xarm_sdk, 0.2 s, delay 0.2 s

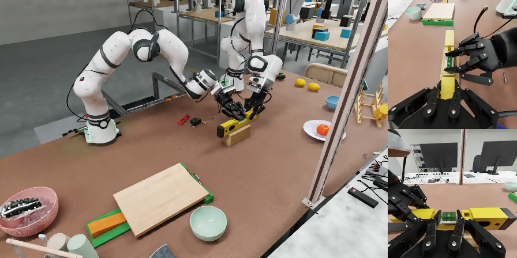R 461 92 130, 91 2 -42, 3 -100 0, 46. L 462 155 116, 2 -56 -83, -100 -1 -1, 33. Camera 1270 -850 857, -67 51 -55, 61 79 -1
right.set_servo_cartesian([461.4, 92.2, 130.4, 179.5, -65.3, 2.0])
right.set_gripper_position(438)
left.set_servo_cartesian([461.7, 155.0, 115.9, -179.0, -34.2, -89.8])
left.set_gripper_position(317)

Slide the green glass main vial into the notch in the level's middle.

right.set_servo_cartesian([426.3, 89.7, 145.7, 180.2, -65.1, 1.4])
right.set_gripper_position(473)
left.set_servo_cartesian([460.6, 153.6, 116.9, -179.2, -34.4, -89.9])
left.set_gripper_position(1)
